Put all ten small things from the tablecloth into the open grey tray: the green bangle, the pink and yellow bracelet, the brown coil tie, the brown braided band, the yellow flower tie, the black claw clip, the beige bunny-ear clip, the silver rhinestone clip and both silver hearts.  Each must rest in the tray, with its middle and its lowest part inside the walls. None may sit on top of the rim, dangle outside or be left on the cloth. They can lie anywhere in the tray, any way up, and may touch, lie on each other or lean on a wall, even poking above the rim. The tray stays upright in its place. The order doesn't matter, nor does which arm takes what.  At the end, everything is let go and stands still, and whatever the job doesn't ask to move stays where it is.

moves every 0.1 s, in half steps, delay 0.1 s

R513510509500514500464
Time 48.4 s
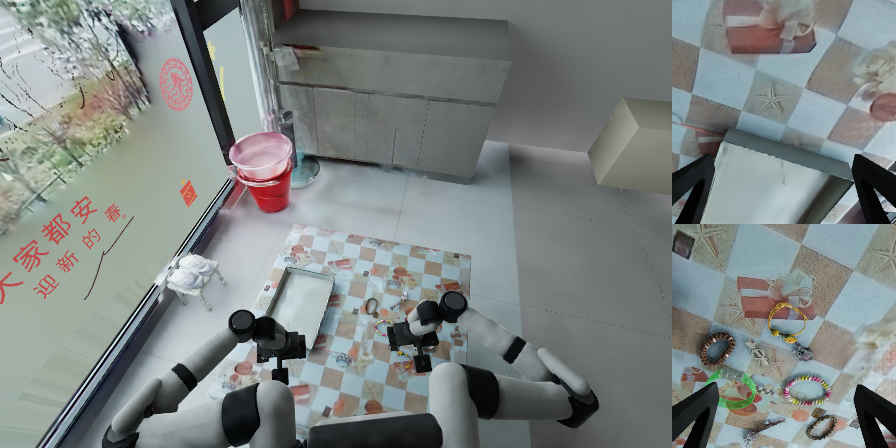C547 R546750353501600500401501489089e611688300 L452749346496600502401496490090e401674283

R528520519500528500464
R542530524500534498478
R552534529500534496500e509466495
R553536531500532498500e506468499
R557530537502532496500
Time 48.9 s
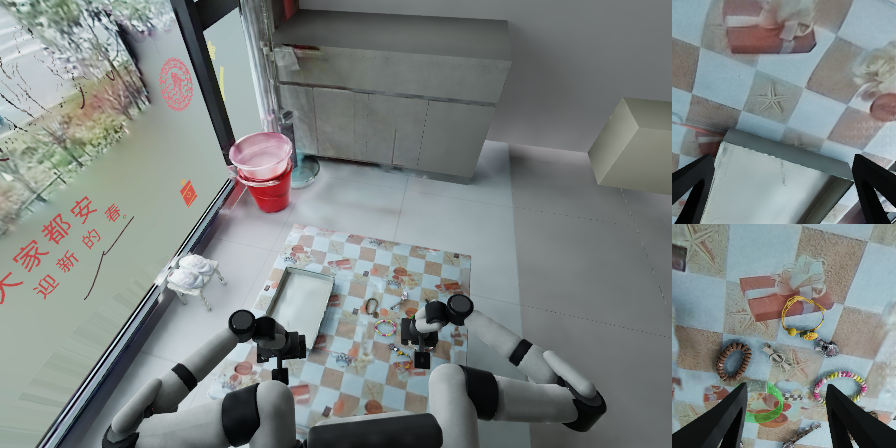C547 R554757358498600498401499515052e612686298 L452749346496600502401496490090e401674283

R553528539502534496500
R551534531500534498500
R548536529502532498500
R542530526502528498500
R530524519500520498500
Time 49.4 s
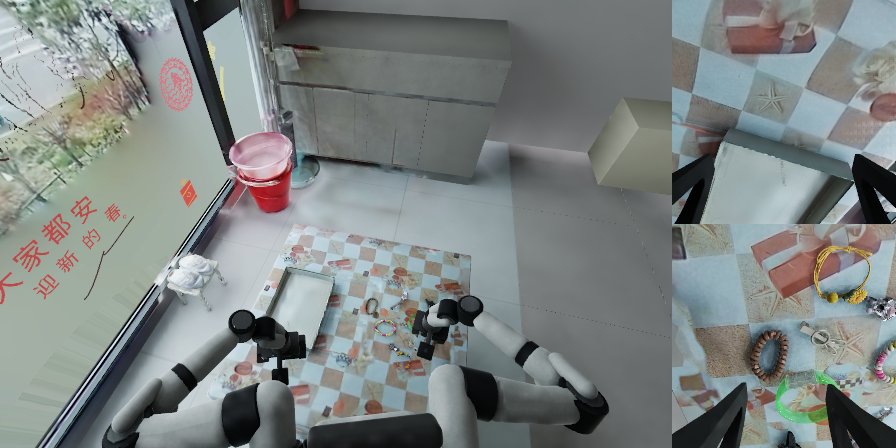C547 R565766366499600499410500543052e613687297 L452749346496600502401496490090e401674283

R522520518502518498500
R517520516502518498500
R515520511502516500500
R513516509502512500500
R511510509502510498500
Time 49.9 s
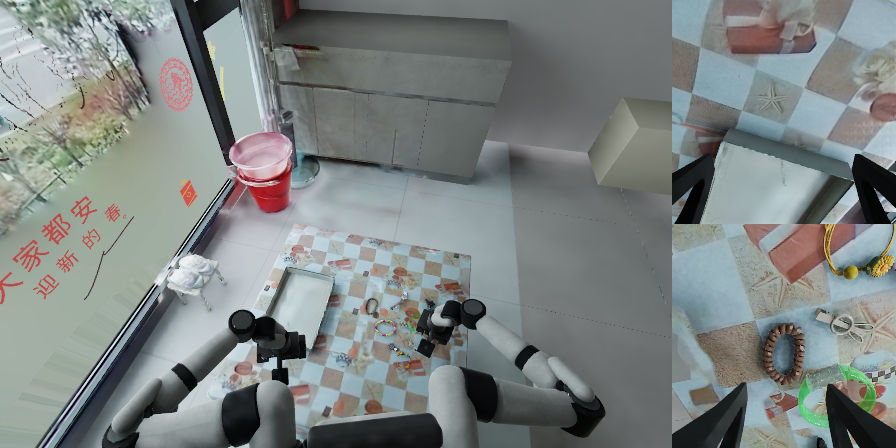C547 R568770368498600498415499553052e612690296 L452749346496600502401496490090e401674283

R509510511502506498500
R505510509
R506510505
R504510502
R506512503
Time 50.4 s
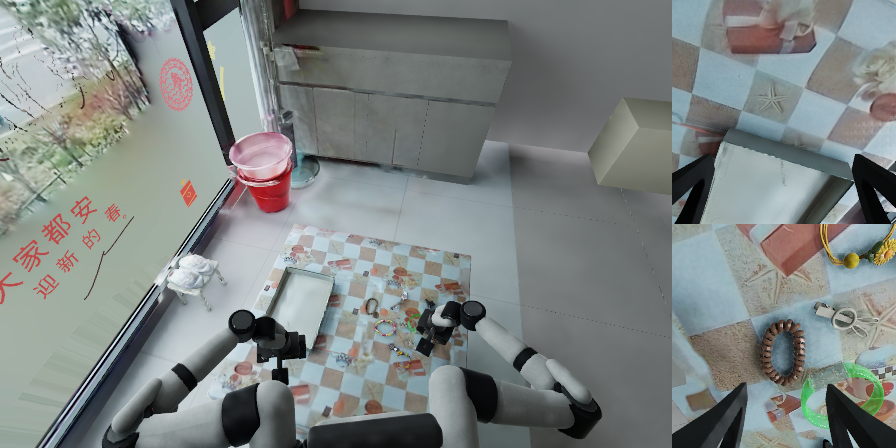C547 R569772369498600500417499556052e612692296 L452749346496600502401496490090e401674283

R506508501
R504504500
R504502502
R504502502
R506502503
R506500503
R506500503
R506500503
R506500503
R504500502
R504500502
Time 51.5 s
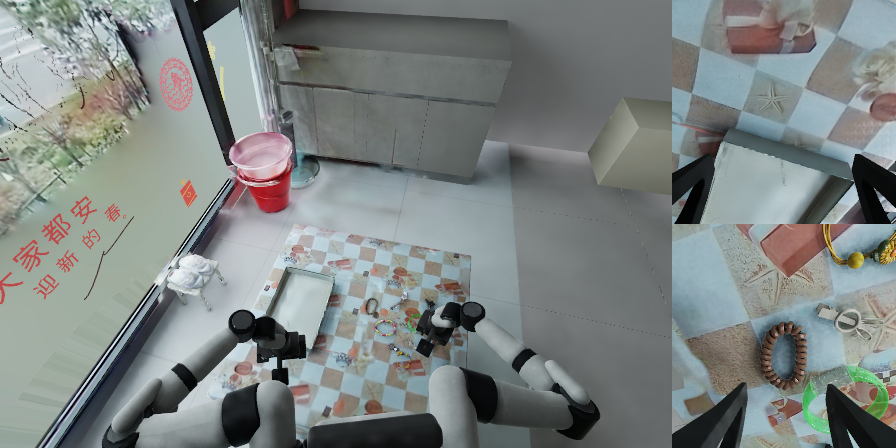C547 R569773369499600500417499556052e611693296 L452749346496600502401496490090e401674283

hold
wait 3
R502516500
R500530498
R494536497
R490536495
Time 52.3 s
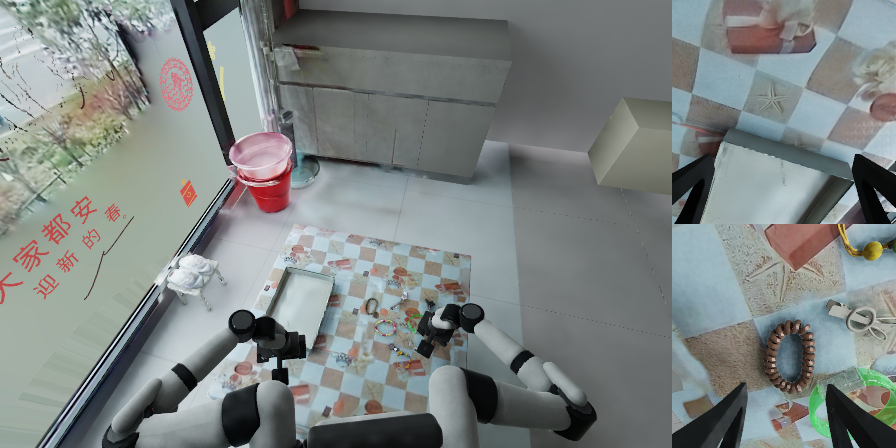C547 R570778369500600500417500556052e610696296 L452749346496600502401496490090e401674283

R494530497
R494524499
R494518499
R494512499
R496506500500500502460
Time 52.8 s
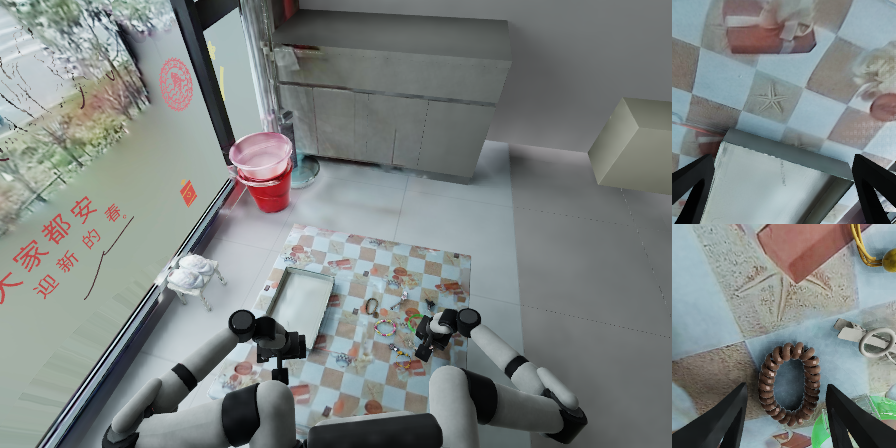C547 R570783369500600500417500556052e609701296 L452749346496600502401496490090e401674283

R496502500500500500460
R496500500500500500462
R496500500500500500467
R496500500500500500468
R496500500500500502468
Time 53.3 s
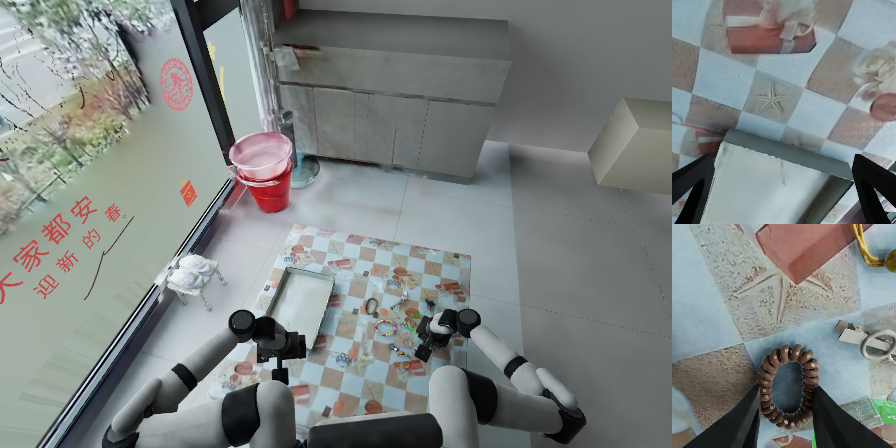C547 R570783369500600500417500556033e609700296 L452749346496600502401496490090e401674283

R496490498
R496476500
R496466498
R502462502
R502462502
R500460502
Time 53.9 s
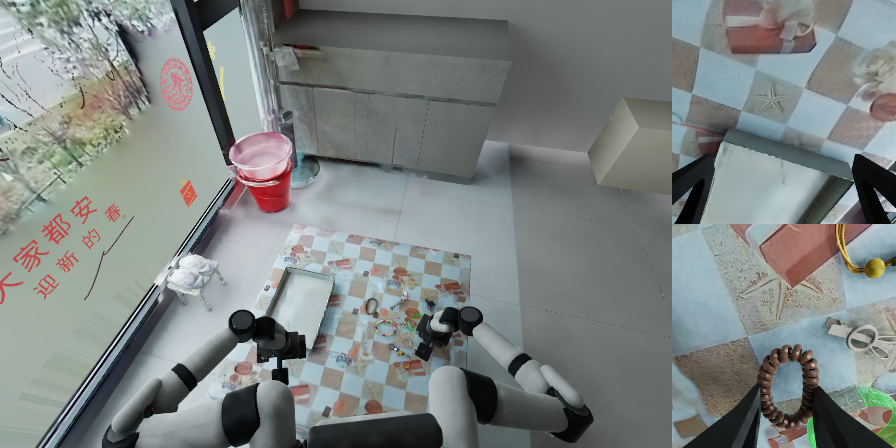C547 R569777368498600499417499556033e611696296 L452749346496600502401496490090e401674283

R502472504
R504488502
R502496498
hold
hold
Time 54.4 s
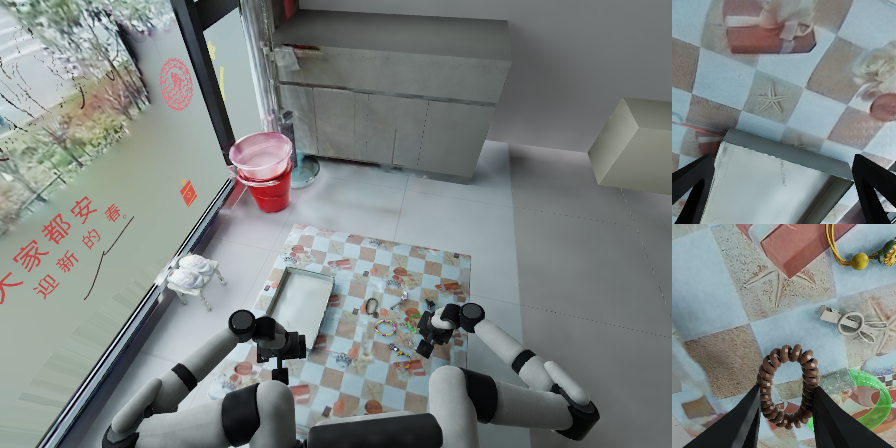C547 R569774369498600500417499556033e612693296 L452749346496600502401496490090e401674283

hold
hold
hold
hold
hold
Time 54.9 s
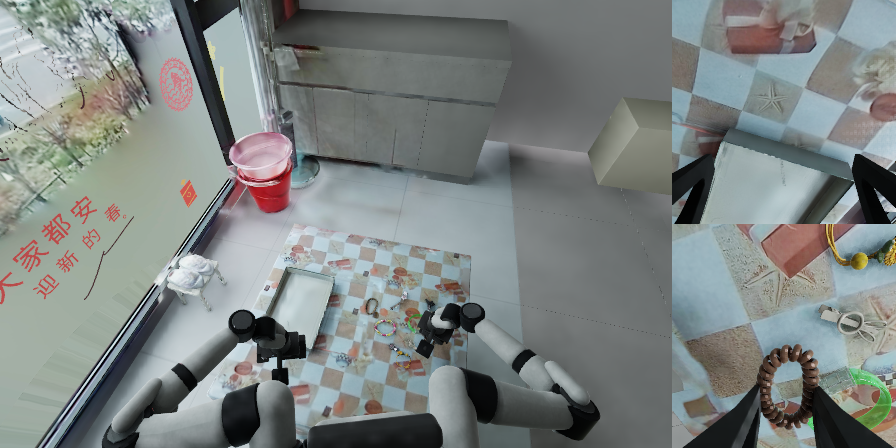C547 R569774369499600500417499556033e611694296 L452749346496600502401496490090e401674283

hold
R476488504
R453478508500504500490
R428472513
R424476515502504502490
R424484515
R424488517502504502490e473526530
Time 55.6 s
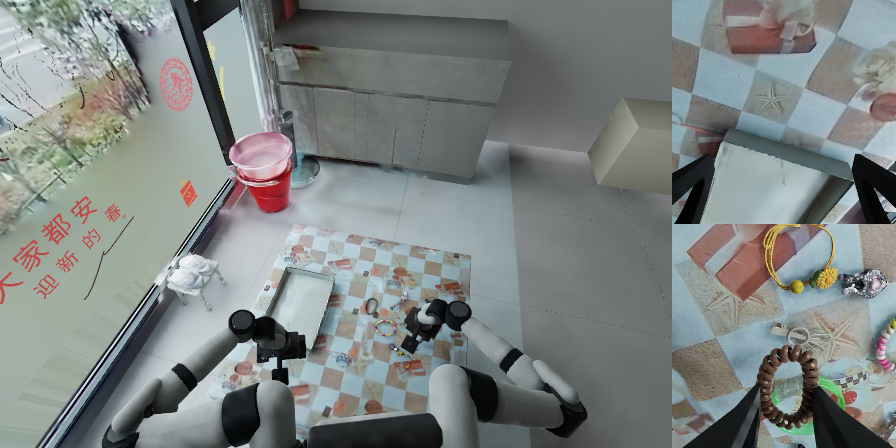C547 R555769370500600499420501559033e607700299 L452749346496600502401496490090e401674283

R424492517e471518535
R429490526506504501490
R431492528506506499490
R424498517e462516541
R422498515500502502490e464504545
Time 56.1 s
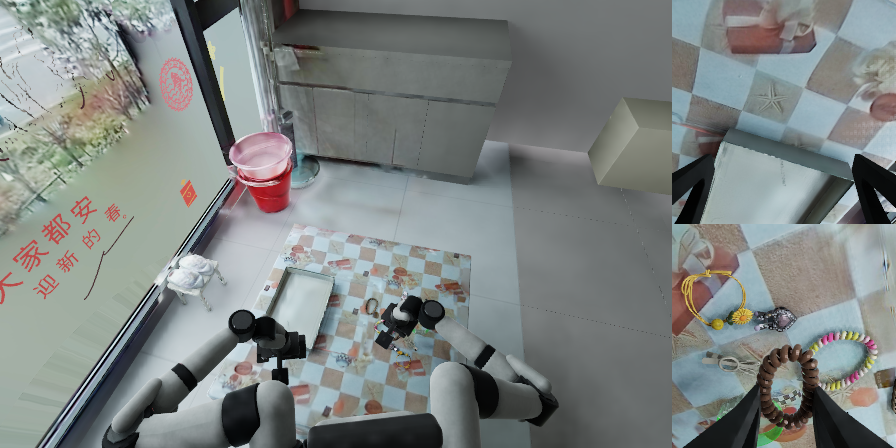C547 R534770372499600497422502562033e598707307 L452749346496600502401496490090e401674283

R431488528506504501490
R427486531508506501490
R422496515e454504544
R422502513500504502490e455492548
R427490527504506500490
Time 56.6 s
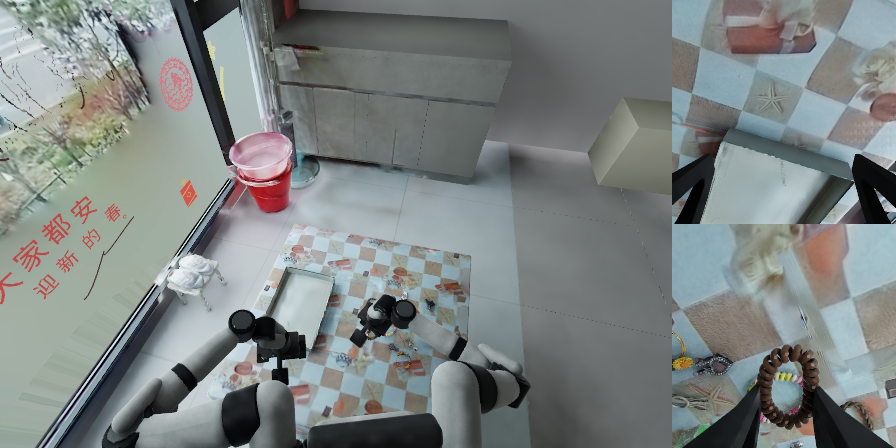C547 R519770374501600496424503565033e589709316 L452749346496600502401496490090e401674283

R421484531508504503490
R418492517504502502490
R423500511e446486543
R424498515502504500490e445474547
R421484527506504503490
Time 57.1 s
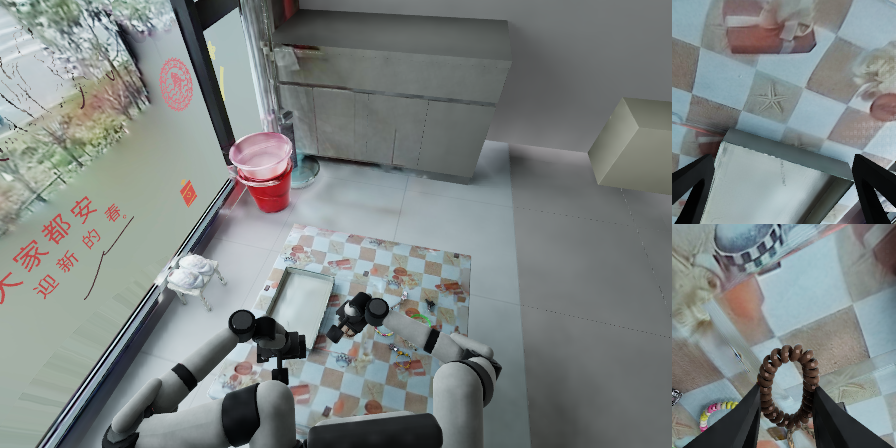C547 R500770378501600497428502569033e574709326 L452749346496600502401496490090e401674283

R417484526506504503490
R418494517e435484534
R421498511502502500490e435474534
R420490519504504502490
R416486520506504505490
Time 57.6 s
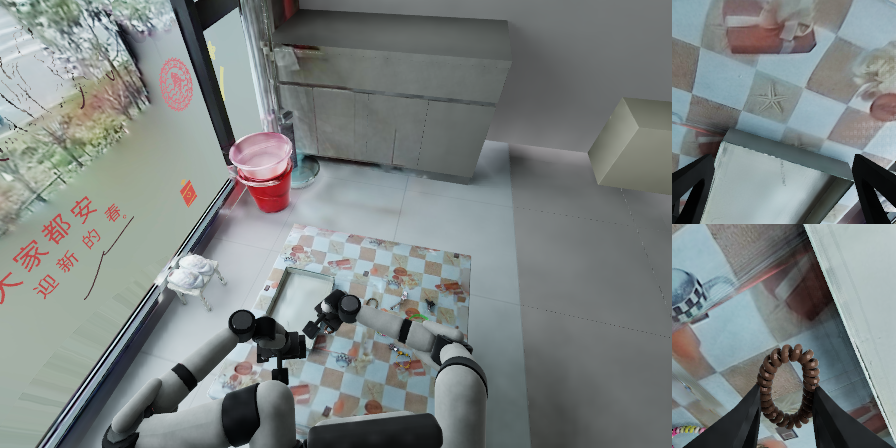C547 R484769381501600497431503572033e560706333 L452749346496600502401496490090e401674283

R414492514
R418494517504502502490e424470521
R420502517504504502490e420464519
R420502517506502503490
R435522508
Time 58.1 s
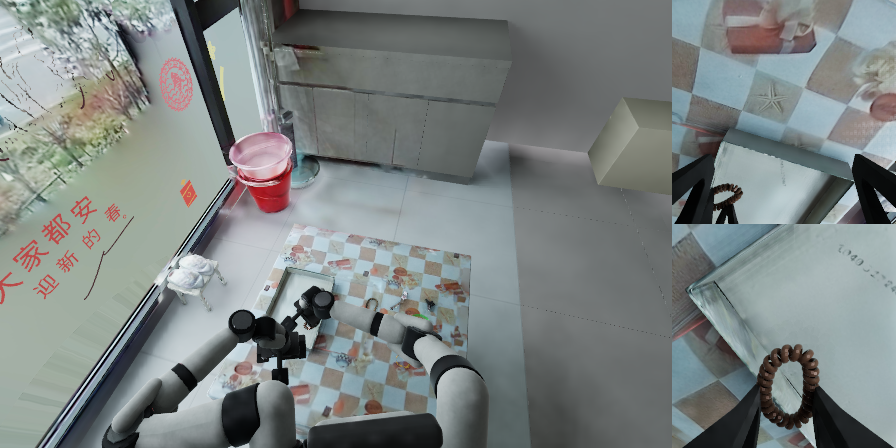C547 R465771385500600498434501575033e541703336 L452749346496600502401496490090e401674283

R453542506504500502490
R478548502
R488542499
R490526503e482496498
R488514503e484492501
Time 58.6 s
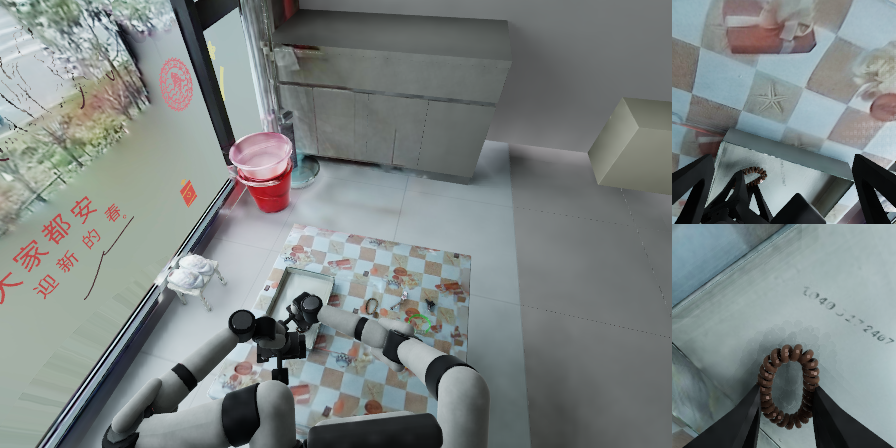C547 R462781385500600498436501577033e533703335 L452749346496600502401496490090e401674283

R490504501502496502515
R490496503502496502515
R492498503502498502513
R492498503
R492496501
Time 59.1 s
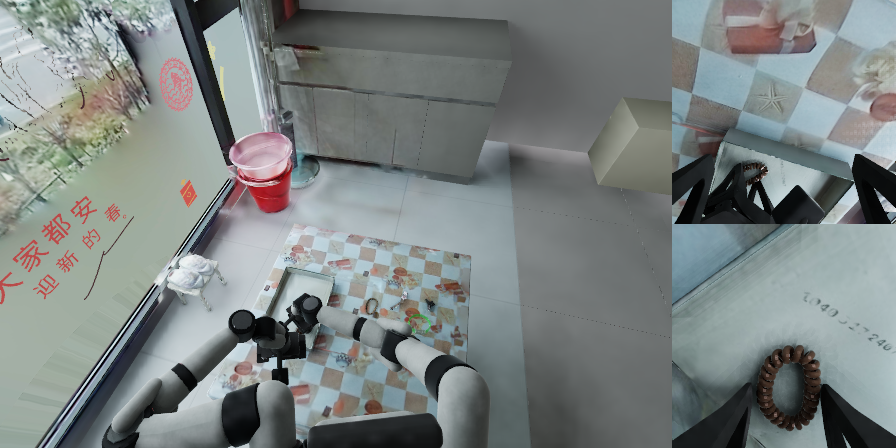C547 R462782385500600498435502576045e532703335 L452749346496600502401496490090e401674283

R490496503
R492496503
R492484503
R492472503
R494452503
R502444504
R504442504
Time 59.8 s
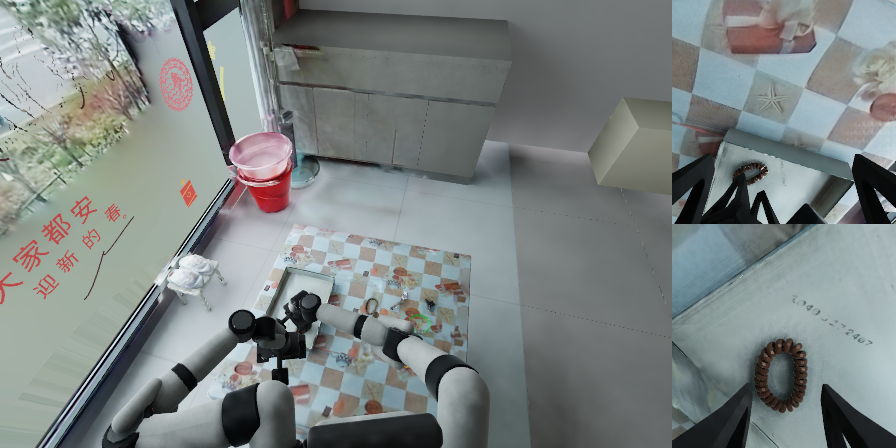C547 R460774385498600498434500576045e534700336 L452749346496600502401496490090e401674283

R504440504
R502442502502498498484e513458515
R502442504502500498484e508452517
R501462510504500498491
R501484508
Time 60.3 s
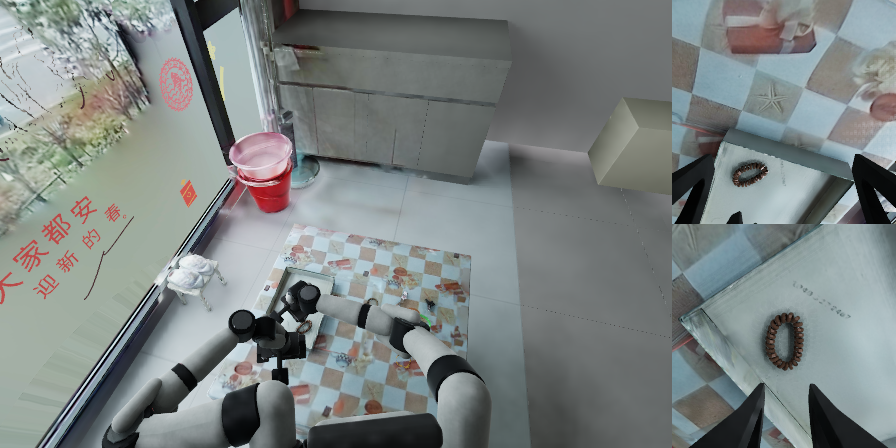C547 R460760386499600500434499575029e537694339 L452749346496600502401496490090e401674283

hold
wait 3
R510506501e506500501
R531514509502496498500e524500502
R564528522506494497500e548498502
R594536531509494495500e568492502
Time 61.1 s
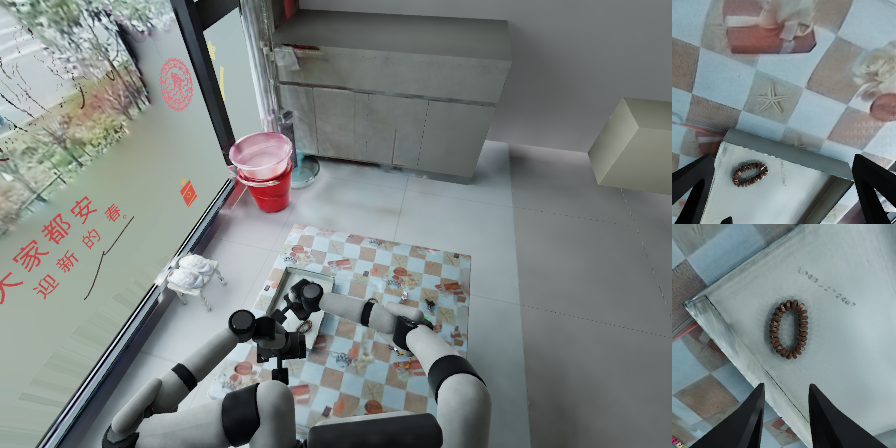C547 R466763387501600500433500574029e543692339 L452749346496600502401496490090e401674283

R622540531509494495500e586486500
R642540527509492495500e601480493
R657536519506492497500e610472486
R664530507502494498500e610464478
R665522495e607456470
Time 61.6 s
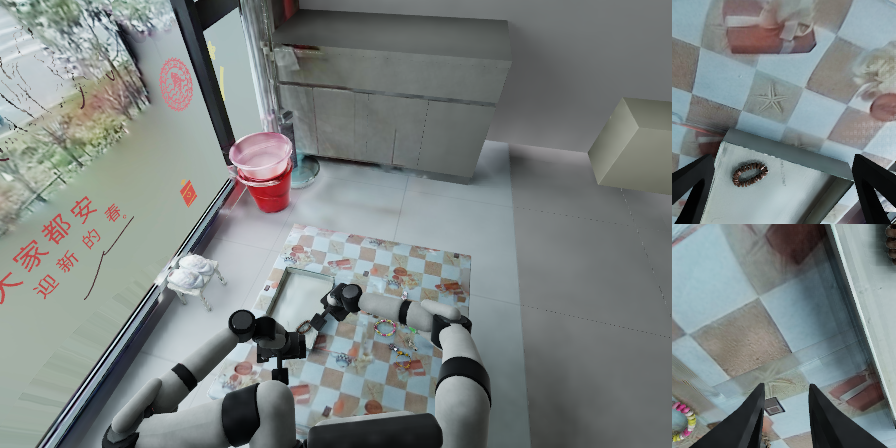C547 R501774390504600503428501569029e565687336 L452749346496600502401496490090e401674283

R656512482500500502500e600452463
R639504473498500504500e590450458
R621496471497502506500e576452457
R595492471497504506500e560458459
R567490474499504506500e543466468
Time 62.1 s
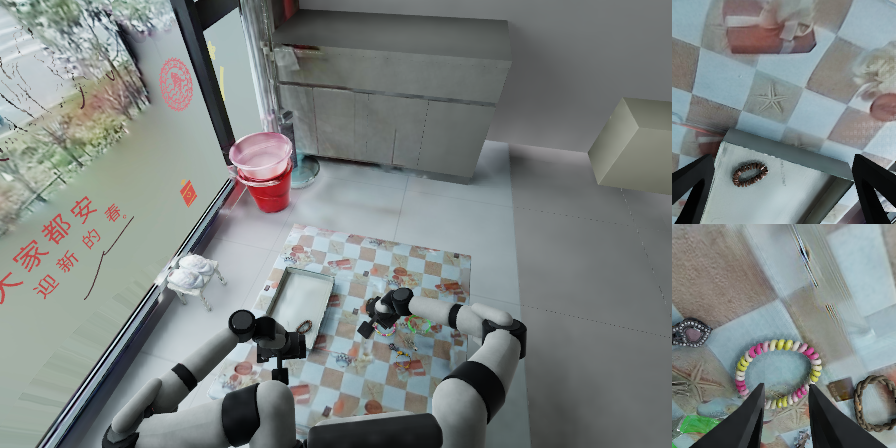C547 R537776381502600499429502571029e587677327 L452749346496600502401496490090e401674283

R534492485e526478478
R508494497e511492491
R496494504
R490496503
R492498503
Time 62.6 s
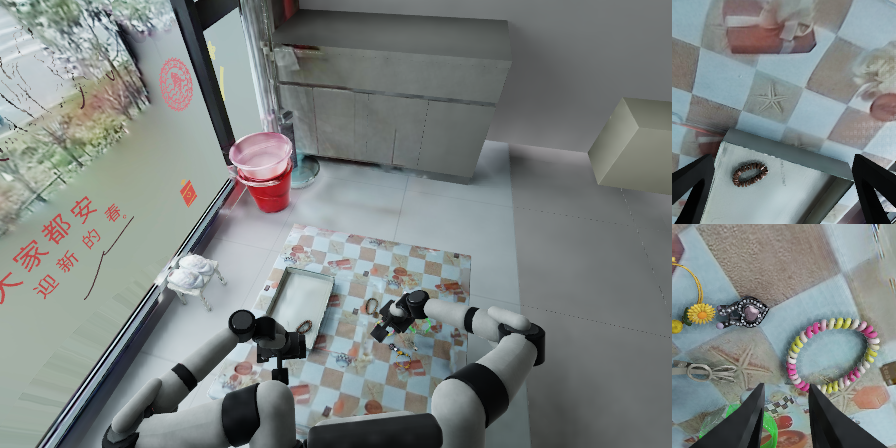C547 R540775379501600499430502571029e591674324 L452749346496600502401496490090e401674283

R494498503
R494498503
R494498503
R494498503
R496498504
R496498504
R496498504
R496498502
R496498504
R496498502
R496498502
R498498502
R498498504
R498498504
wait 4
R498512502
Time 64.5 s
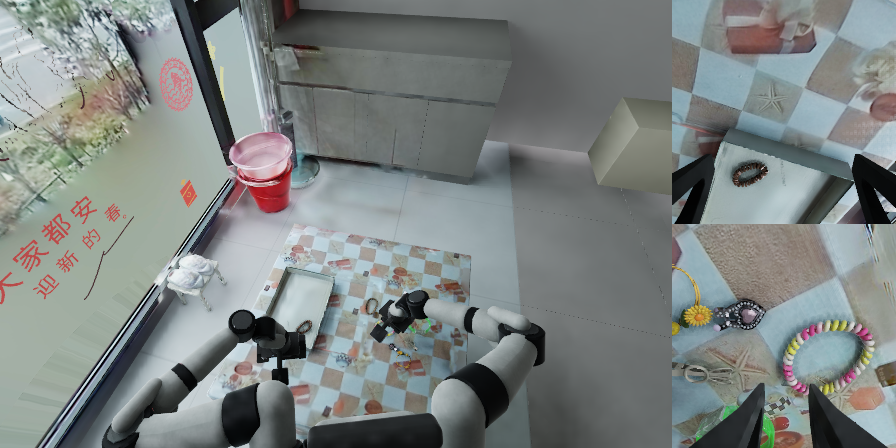C547 R539775379500600499429500571029e591675324 L452749346496600502401496490090e401674283

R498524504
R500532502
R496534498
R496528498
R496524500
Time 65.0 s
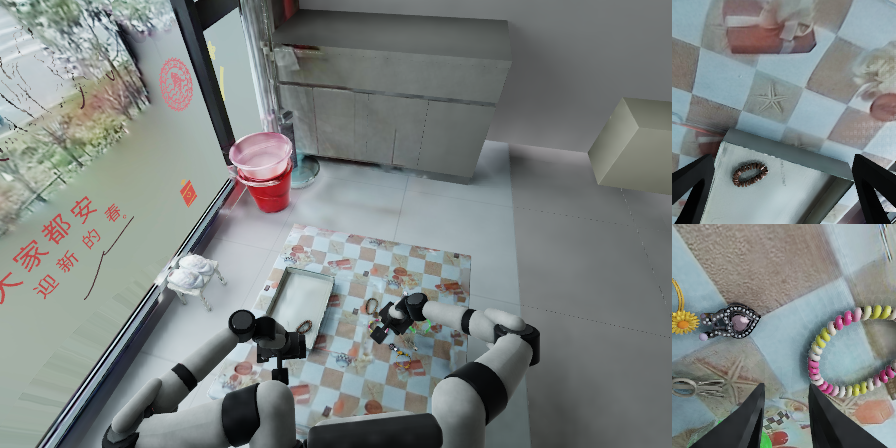C547 R540781380500600500429500571029e589677325 L452749346496600502401496490090e401674283

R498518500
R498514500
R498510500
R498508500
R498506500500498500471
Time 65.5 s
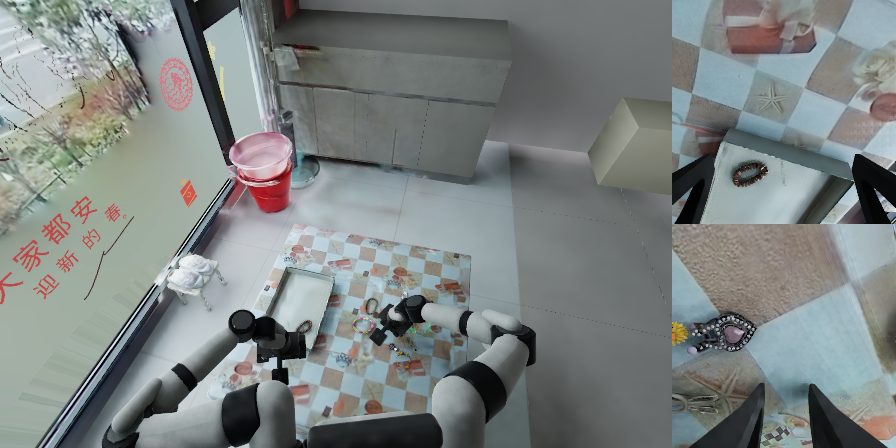C547 R539783380500600500429500571029e589679326 L452749346496600502401496490090e401674283

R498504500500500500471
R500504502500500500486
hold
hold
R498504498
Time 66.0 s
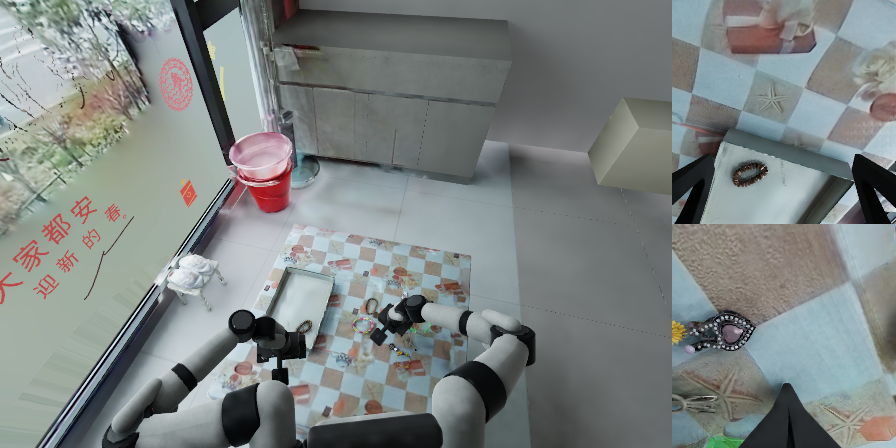C547 R540783380500600500429500571000e589679326 L452749346496600502401496490090e401674283

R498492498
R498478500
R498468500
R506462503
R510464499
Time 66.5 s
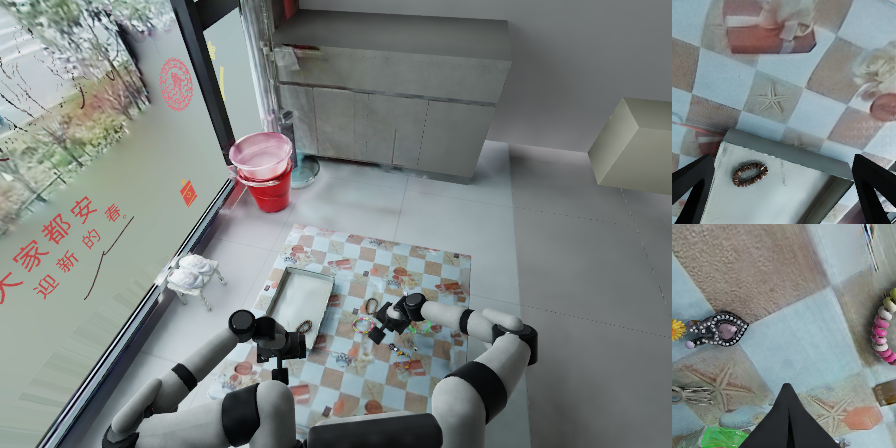C547 R538778381498600501428498570000e589677325 L452749346496600502401496490090e401674283

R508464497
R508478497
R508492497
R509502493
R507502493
